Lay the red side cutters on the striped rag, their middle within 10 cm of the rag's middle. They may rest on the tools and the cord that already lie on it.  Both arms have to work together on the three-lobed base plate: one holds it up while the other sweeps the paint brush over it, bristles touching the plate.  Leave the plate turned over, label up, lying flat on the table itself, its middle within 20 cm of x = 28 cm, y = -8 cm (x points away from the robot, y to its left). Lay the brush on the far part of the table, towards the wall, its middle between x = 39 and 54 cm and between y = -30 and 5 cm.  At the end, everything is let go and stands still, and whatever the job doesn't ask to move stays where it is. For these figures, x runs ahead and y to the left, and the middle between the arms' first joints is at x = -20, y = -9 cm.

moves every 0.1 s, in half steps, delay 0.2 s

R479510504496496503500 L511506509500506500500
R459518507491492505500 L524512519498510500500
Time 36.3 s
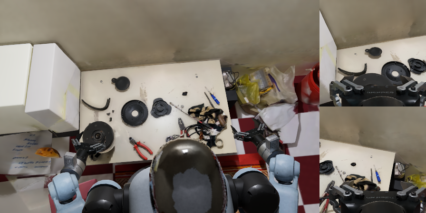C571 R594767323475560576594498533104e595726178 L428767312515560579598501480104e449730170

R432528512487488508500e561500528 L538520533498518502500e428496515
R416534514484486512500e576504539 L548526540498522502500e413496524
R406540513482482512500 L555532541498526502500
R405542517482482512500 L559530545498526502500
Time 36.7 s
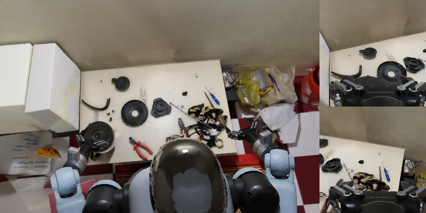C571 R580774325464566566591508541104e608725186 L436771319525561575595502467104e438731175

R403542516482482514500e659450602 L559532547498526502500
R406548509478480511500e641456620 L559532547498526502500
R409548505481482508500 L557536545498526502500e421510571
R410546507483482506500 L555536545498524502500e422506575
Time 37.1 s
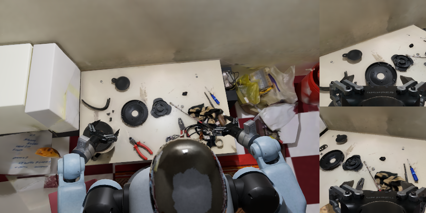C571 R562781328452569554585522548104e627722202 L447777327536562570588503452104e425733184

R407544501485484506500e552502623 L553542541496524502500
R413542502488486503500e538506619 L555542541496524502500
R410542493488484501500 L551544542498524502500
R412540493490486497500 L551544541498524502500
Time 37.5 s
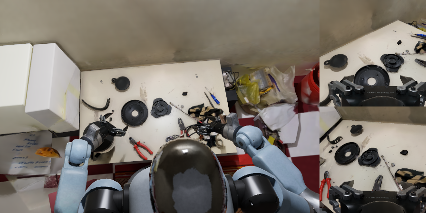C571 R541791328443573538577531555104e639723228 L460786336548564560577502436104e412737201

R411540487491488495500e497522608 L550548538498522502500
R410538479493486493500e491520610 L550550538498522502500
R414538477497488490492 L548554536498520502500e486516581
R411536473497488488492 L546554538498520502500e492516580
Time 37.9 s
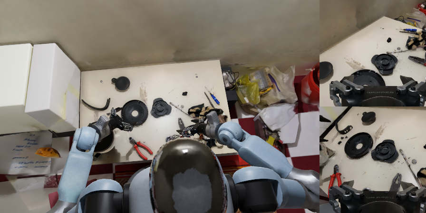C571 R526799325443577529574532559104e638728246 L470794342556566551567502425104e409741215

R410538461498488486490e455534601 L546554534498522504500
R414538463502490482495 L548554536498520502500
R413538455502490480494 L550554536498520502500
R411536451502490480495e415544588 L548556536498520502500
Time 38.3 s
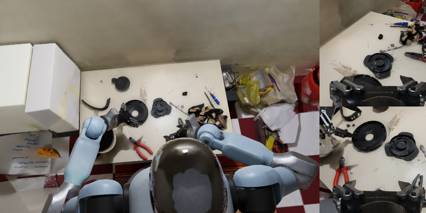C571 R509807319451583526574524563094e629735265 L480805349562567541554502416104e409745231

R415536453503488478493e403540585 L546550536498520502500
R417538454503488478495 L542550533498518502500
R424536459504490480494 L539544531498516502500
R432536462502492482500e396530542 L533540526498514502500
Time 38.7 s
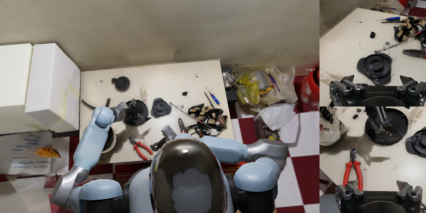C571 R491814309462589524572511569087e611745279 L490815355566568531541501409104e414749246

R445530469502494484495e413518540 L527532523498512502500
R456522481504496486500 L522528519498510502500
R470518484501498490500 L516520514500506500500
R477514487501498494500e462492534 L511514509500504500500
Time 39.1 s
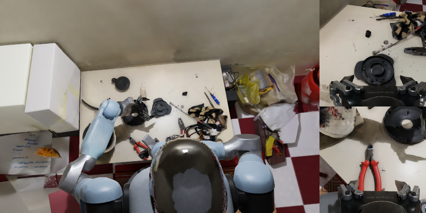C571 R478820302472593525569502572081e592750287 L496823360568569524532500405104e419750256

R493510493e482486534 L505510505
R499500506 L503502504
R502500504
hold
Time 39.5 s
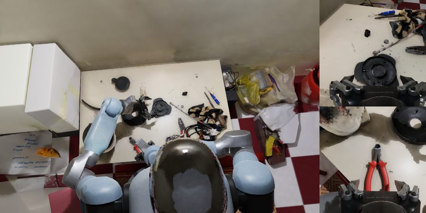C571 R476822300474593524569500573081e587750290 L497824361568569523531500405104e421750259

hold
R500504502 L506502501
R498508502 L508506501
R498510504e491478537 L510506499
R498510504e488472547 L508506501
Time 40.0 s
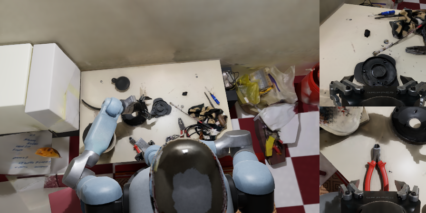C571 R477823300474593524569500573081e586749291 L498825360568569522531500405104e421751259

R499508508 L508506501
R498510502 L508508501
R496510500e486478535 L510508501
R496510503e483470544 L510508501
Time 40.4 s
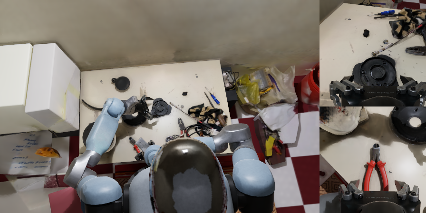C571 R476825301474593524569500573081e585745297 L500826360568569522531500405104e423751260

R497508508 L510506501
R500506504 L506504501
R498506500 L506504503
R496506502e485482524 L506508503
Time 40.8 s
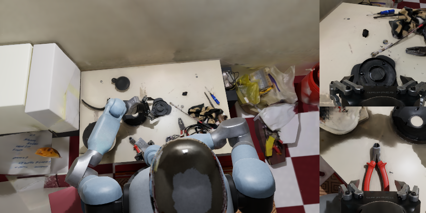C571 R476827301474593524569500573081e583742302 L502827360569569522531500405104e424752260

R496510503e482480528 L508508503
R497506508 L506506503
R498508504 L506506503
R494508499 L507506505
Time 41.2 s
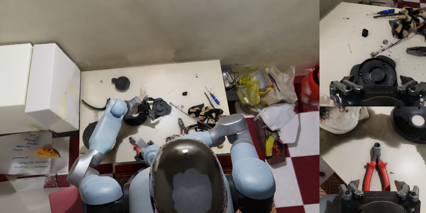C571 R476828302474593525569500573081e582740304 L503829361568569522531500405104e425752261

R496510502 L510508503
R498508502e491492511 L506504503
R498508500e489492511 L504506502
R496506503 L505508505
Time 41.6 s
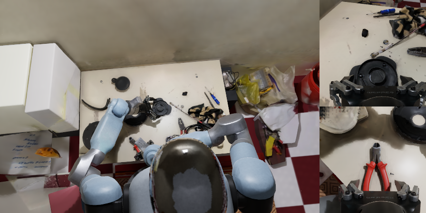C571 R475830302474593525569500573081e580740305 L504830361568569522531500405104e427753261

R496510503 L510508503
R496506502 L506506503
hold
hold
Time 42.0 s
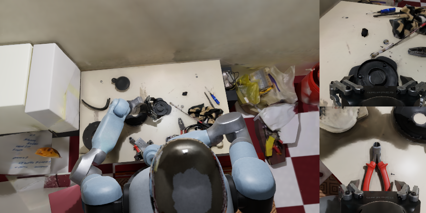C571 R475831303474593525569500573081e580739306 L506831362569569522531500405104e427753262

hold
hold
R498500498500502500460 L500498502500500500460
R498500498500502500460 L500500500500500500460
R500500500500500500460 L500500500500500500460
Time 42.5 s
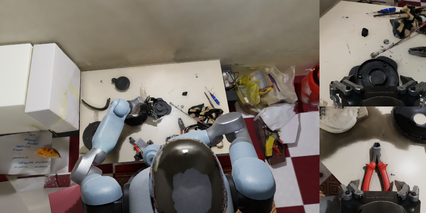C571 R474831303474593525569500572071e579739306 L505831362568569523531500405096e427753262

R500500500500500500460 L500500498500500500460
R500500500500500500460 L500500498500500500460
R500500500500500500460
R506476503 L500474498
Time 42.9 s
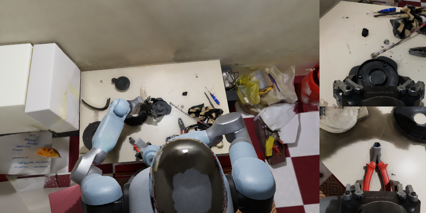C571 R474831302474593525569500572060e580739306 L506831362568569523531500405096e427753262

R511452505 L500448498
R514420514 L501426506509504495490
R518402516 L501422508515506490490
R535414524502496502490 L501428506526510483490
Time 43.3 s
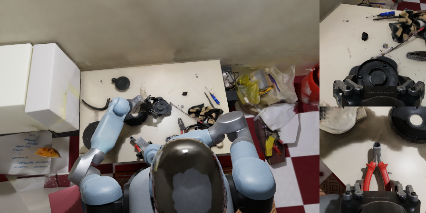C571 R478821303475594524569500572060e585735308 L506821362570567524529503404096e424752260

R551432530502494502490e560434538 L503432508535512478490
R578464538500494500490e581420532 L501438508535512476490
R587478545502490502490 L501438510535512476490
R601492549502490500490 L499442512535512476490
